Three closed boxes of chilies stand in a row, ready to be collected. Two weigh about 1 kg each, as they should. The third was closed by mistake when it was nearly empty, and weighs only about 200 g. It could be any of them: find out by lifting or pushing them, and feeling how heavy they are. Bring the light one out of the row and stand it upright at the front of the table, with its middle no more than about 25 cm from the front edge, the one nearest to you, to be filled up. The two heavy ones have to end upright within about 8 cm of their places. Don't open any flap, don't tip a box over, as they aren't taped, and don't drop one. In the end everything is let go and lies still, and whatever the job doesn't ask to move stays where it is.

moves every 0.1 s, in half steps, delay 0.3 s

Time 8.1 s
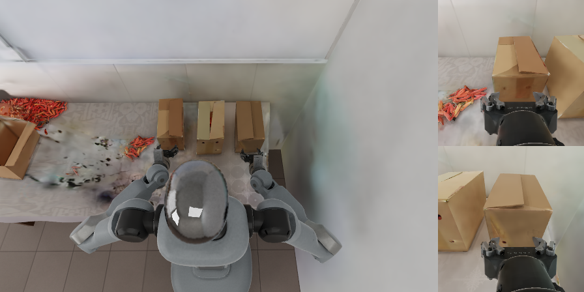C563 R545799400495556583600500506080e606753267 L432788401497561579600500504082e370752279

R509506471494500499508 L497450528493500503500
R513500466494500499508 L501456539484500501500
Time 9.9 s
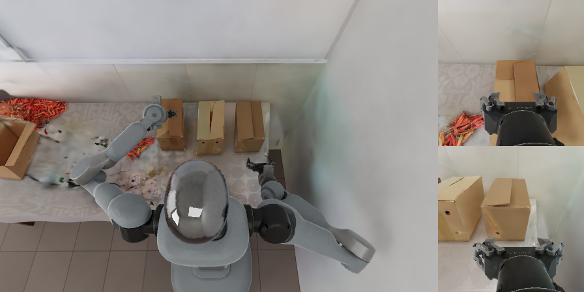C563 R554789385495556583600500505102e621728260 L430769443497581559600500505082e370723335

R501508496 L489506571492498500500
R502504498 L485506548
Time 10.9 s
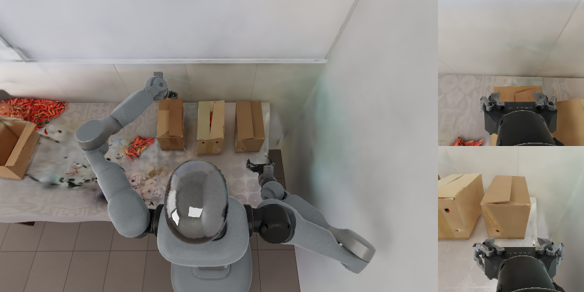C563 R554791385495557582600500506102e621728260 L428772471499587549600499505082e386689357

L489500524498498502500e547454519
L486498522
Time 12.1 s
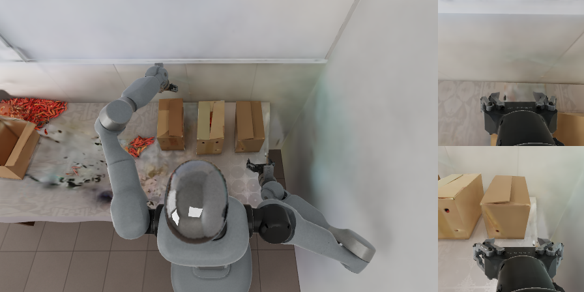C563 R554791385496557582600500506102e621728260 L426772481497589546600501506082e406674365

hold
L503516505
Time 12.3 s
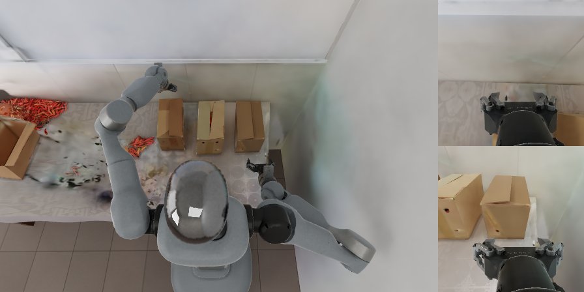C563 R554791385496557582600500506102e621728260 L426773481497589546600501506082e406674365

L502530511
L499554516
L496564524
L495546517
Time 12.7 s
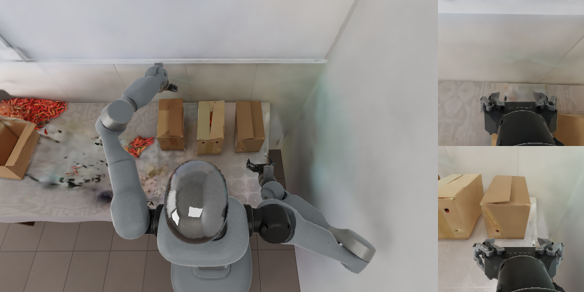C563 R554791385496557582600500506102e621728260 L427777482497589546600500505082e408677366

L493536517
L494538521
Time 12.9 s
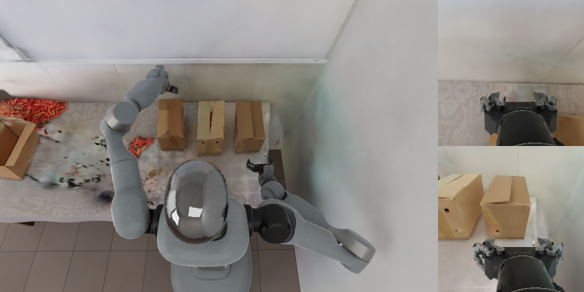C563 R554791385496557582600500506102e621728260 L428782484498589546600500505082e410681368

L497542504
L493526495
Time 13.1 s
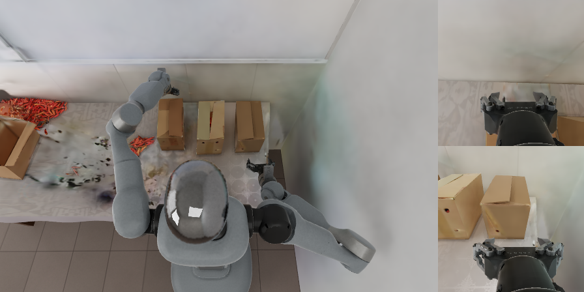C563 R554791385496557582600500506102e621728260 L427785486497589546600500505082e413685369

L497510485
L499506473
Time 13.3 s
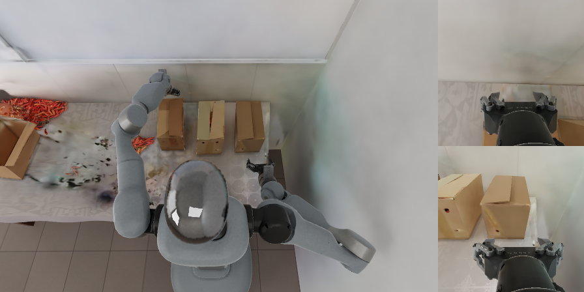C563 R554791385496557582600500506102e621728260 L427790486497589546600501505082e415688370

L502502456496500499500e452480485
L507502442492500499500e446480482
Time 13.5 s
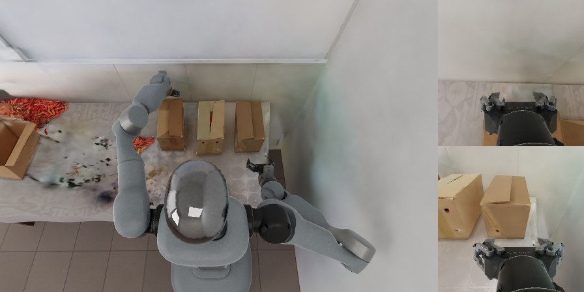C563 R554791385496557582600500506102e621728260 L427791485497589546600501506082e414687369

L512504435490500498500
L516504434490502498500
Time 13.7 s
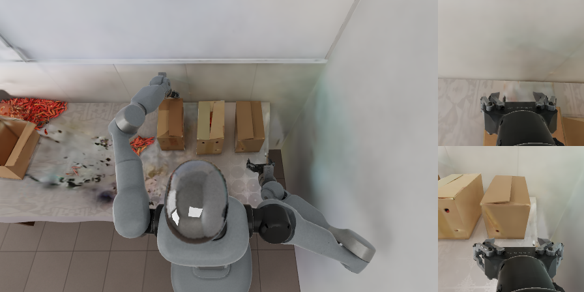C563 R554791385496557582600500506102e621728260 L426791482496589546600501506082e410685368

L513506429490502498500
L510506423490502498500
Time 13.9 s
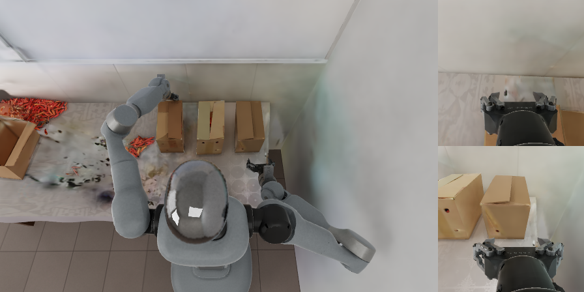C563 R554791385496557582600500506102e621728260 L426791476496590543600501507082e405682366

L510506447494502499500e464494483
L508506447494500501500e464500483
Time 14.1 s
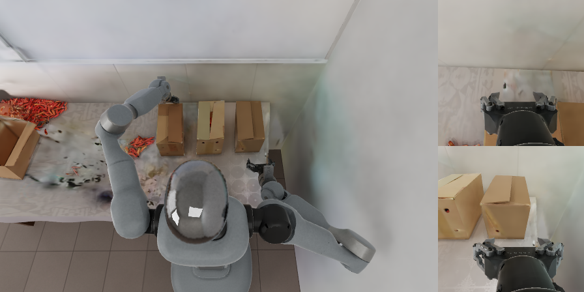C563 R554791385496557582600500506102e621728260 L427791469497591540600500507082e401679364

L511504433492500500500
L511506441492502499500
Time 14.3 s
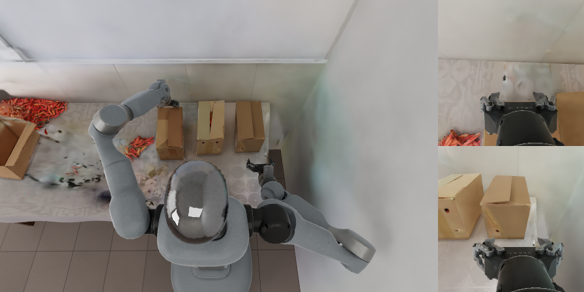C563 R554791385496557582600500506102e621728260 L428791464497592538600500506082e397677362

L509506441494502499500
L505502432494500501500
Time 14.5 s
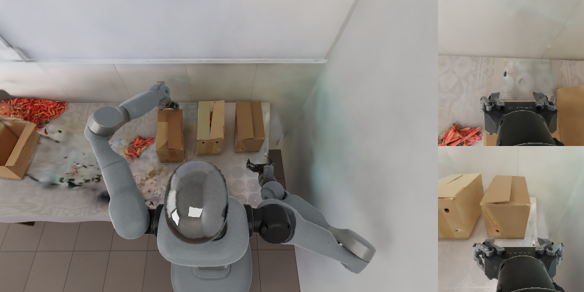C563 R554791385496557582600500506102e621728260 L428790458497593536600501507082e394677360

L507504430492502500500
L509504430492502499500e458506474
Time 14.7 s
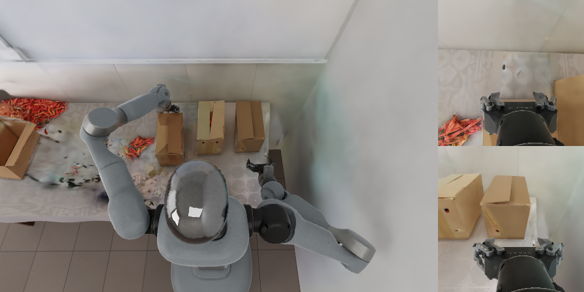C563 R554791385496557582600500506102e621728260 L429790451497594534600501507082e390674358

L506504426494500499500e453512469
L511504429494502499500
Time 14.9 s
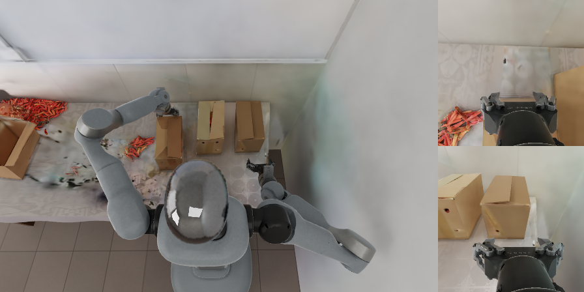C563 R554791385496557582600500506102e621728260 L430790446497595533600501506082e388674356

L515502430494502499500
L509500428494500499500
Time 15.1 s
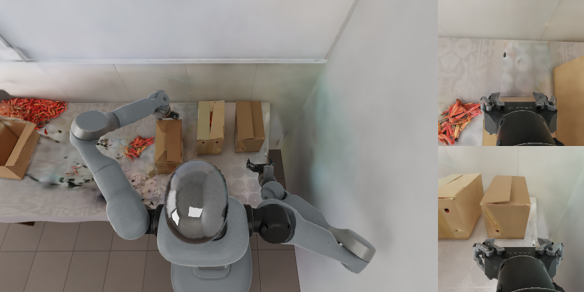C563 R554791385496557582600500506102e621728260 L429791439497595531600501507082e384674353

L506504426494502501500
L506502426e461514468
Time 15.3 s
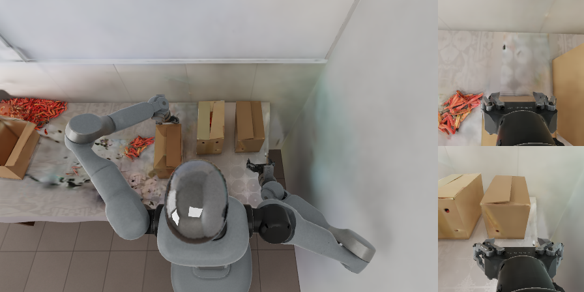C563 R554791385496557582600500506102e621728260 L430790433498596529600500507082e380674350

L508502424496502499500e458522466
L512504437
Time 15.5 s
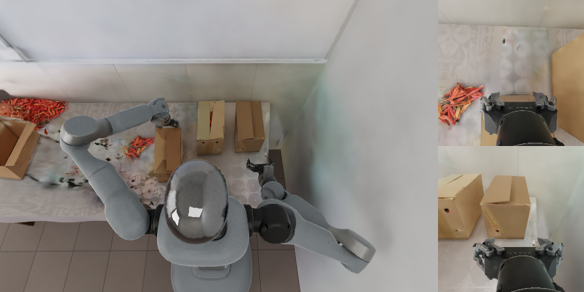C563 R554791385496557582600500506102e621728260 L431790426498596527600501506082e377673348

L511502439
L507500430498500500500
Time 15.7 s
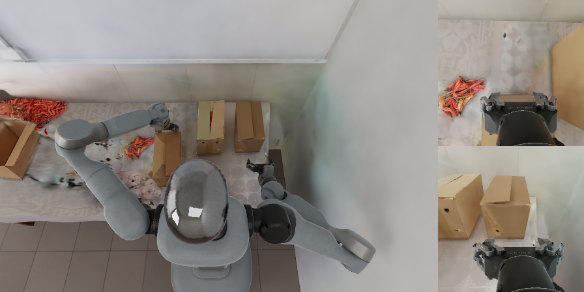C563 R554791385496557582600500506102e621728260 L431791417498596526600501506082e373675344

L505504450
L506506456e481518482
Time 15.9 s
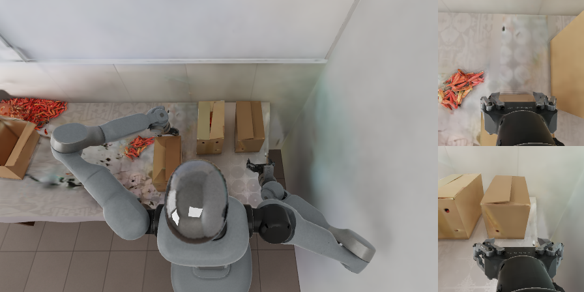C563 R554791385496557582600500506102e621728260 L432790413498596526600500506082e371675342

L503502452e476524477
L506504438
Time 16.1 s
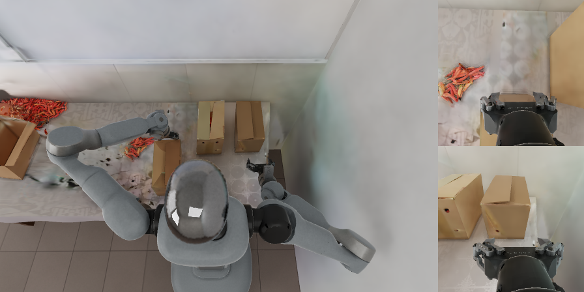C563 R554791385496557582600500506102e621728260 L432791407498597525600500506082e369676340

L509502439
L505490474
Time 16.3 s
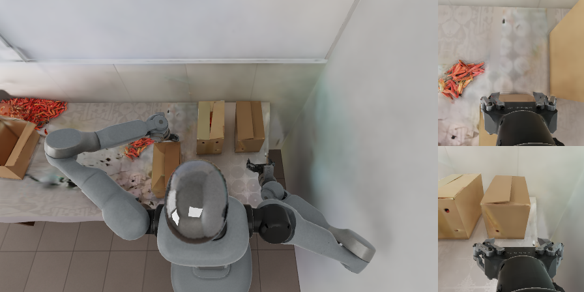C563 R554791385496557582600500506102e621728260 L432791403498597526600500507082e367677337

L501482506
L498458524e497504495
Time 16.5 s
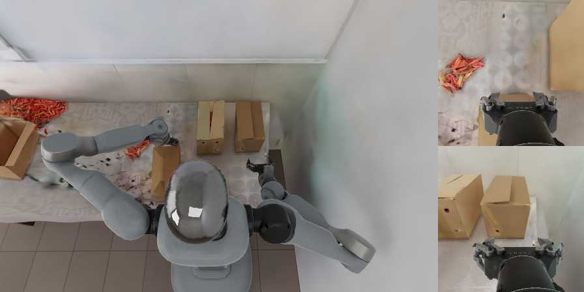C563 R554791385496557582600500506102e621728260 L433791398498597526600500507082e365678335

L497440526e494502491
L498426520504500499505
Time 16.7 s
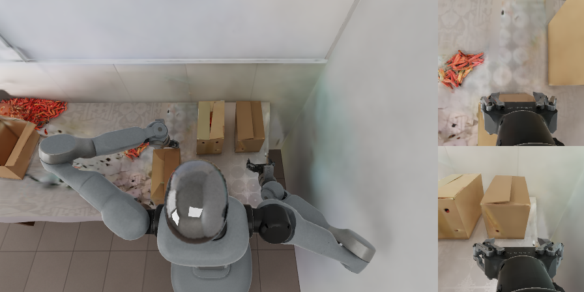C563 R554791385496557582600500506102e621728260 L433789397499597525600500506082e364678334

L497418514510500502505
L500414510516500501519
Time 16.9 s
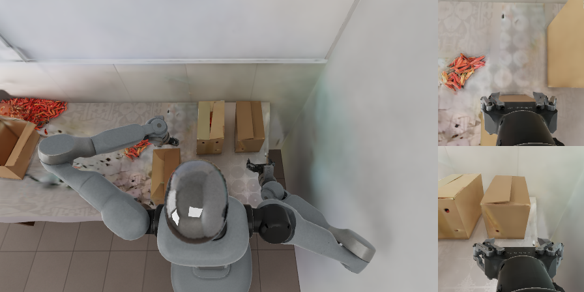C563 R554791385496557582600500506102e621728260 L433783399498597524600500506082e364678333

L503416505518500499516e480502466
L502452502510500500511e487508481
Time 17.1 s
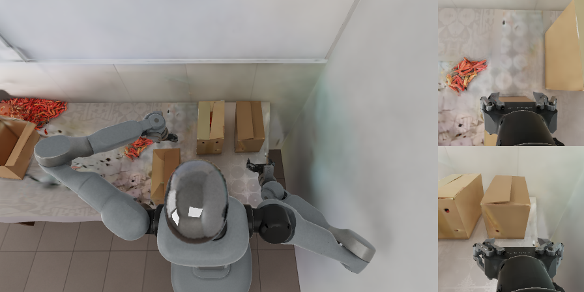C563 R554791385496557582600500506102e621728260 L432775401498596527600501506085e362676331

L504486499
hold
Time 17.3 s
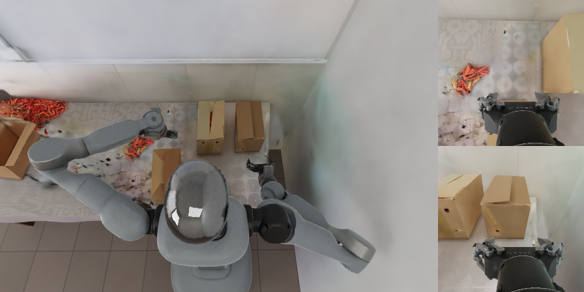C563 R554791385496557582600500506102e621728260 L432766402497594534600501506099e361676328

hold
hold
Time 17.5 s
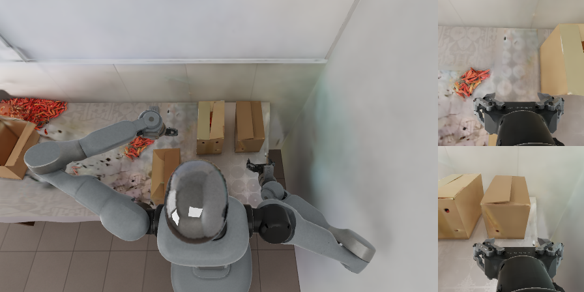C563 R554791385496557582600500506102e621728260 L433764402498594535600500506101e360676327

hold
hold
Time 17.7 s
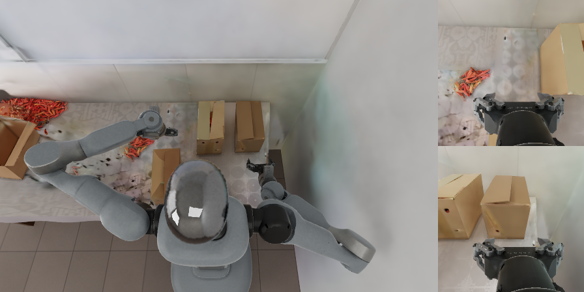C563 R554791385496557582600500506102e621728260 L433764402498594535600500506101e360676327

hold
hold
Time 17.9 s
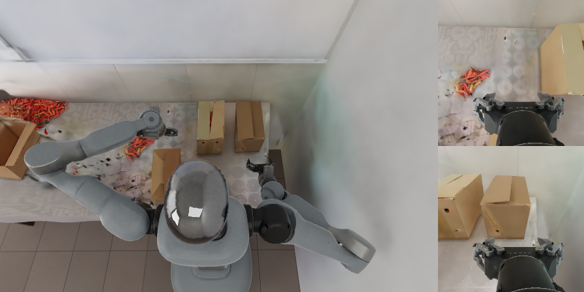C563 R554791385496557582600500506102e621728260 L433764402498594535600500506101e360676327

hold
hold
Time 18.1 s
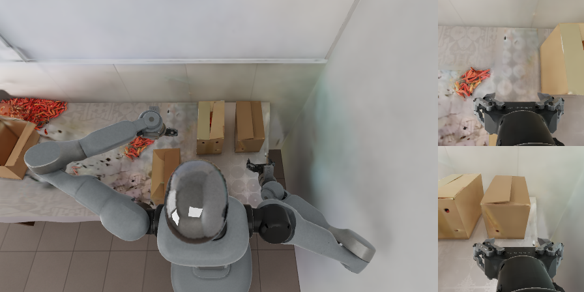C563 R554791385496557582600500506102e621728260 L433764402498594535600500506101e360676327

hold
hold
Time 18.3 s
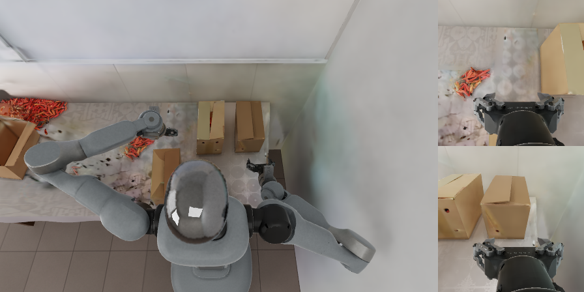C563 R554791385496557582600500506102e621728260 L433764402498594535600500506101e360676327

hold
hold
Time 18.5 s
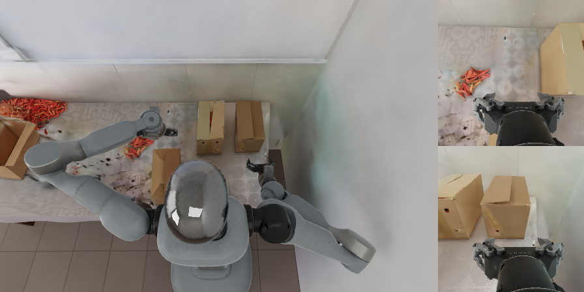C563 R554791385496557582600500506102e621728260 L433764402498594535600500506101e360676327

done
